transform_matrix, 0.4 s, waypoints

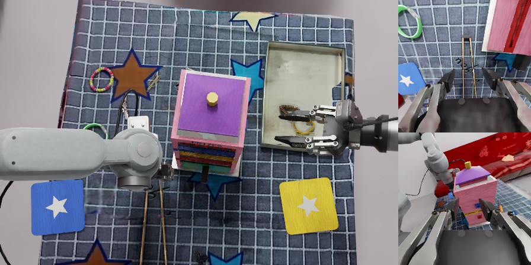R 391 -147 298, 12 93 -34, 95 -21 -24, 49. L 319 125 69, 0 1 -100, 6 -100 -1, 62. Camera 137 3 1155, 27 1 -96, 4 -100 0
right matrix: 0.298 0.948 0.115 0.391 0.294 -0.206 0.933 -0.147 0.908 -0.244 -0.340 0.298; gripper: 0.049
left matrix: 0.998 0.056 0.001 0.319 0.056 -0.998 0.008 0.125 0.002 -0.008 -1.000 0.069; gripper: 0.062

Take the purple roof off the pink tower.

right matrix: 0.042 0.996 0.076 0.427 0.416 -0.087 0.905 -0.051 0.908 -0.007 -0.418 0.355; gripper: 0.050
left matrix: 0.998 0.060 -0.001 0.319 0.060 -0.998 0.002 0.122 -0.001 -0.002 -1.000 0.060; gripper: 0.061
